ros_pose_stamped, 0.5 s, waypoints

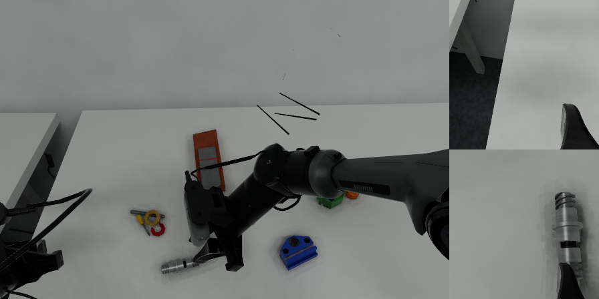R 292 93 41, -14 63 -76, 98 22 0, 31. L 259 336 122, 70 9 -71, 13 -99 0, 26. Camera 25 29 580, 67 2 -74, -2 -100 -5
right_pose: {position: {x: 0.2916, y: 0.0933, z: 0.0410}, orientation: {x: -0.585, y: -0.734, z: -0.216, w: 0.268}}
right_gripper: {position: 0.0306}
left_pose: {position: {x: 0.2591, y: 0.3355, z: 0.1219}, orientation: {x: -0.923, y: -0.059, z: -0.380, w: 0.027}}
left_gripper: {position: 0.0256}

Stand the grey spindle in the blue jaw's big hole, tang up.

right_pose: {position: {x: 0.2884, y: 0.0961, z: 0.0421}, orientation: {x: -0.579, y: -0.737, z: -0.215, w: 0.276}}
right_gripper: {position: 0.0300}
left_pose: {position: {x: 0.2588, y: 0.3357, z: 0.1218}, orientation: {x: -0.923, y: -0.059, z: -0.380, w: 0.027}}
left_gripper: {position: 0.0260}
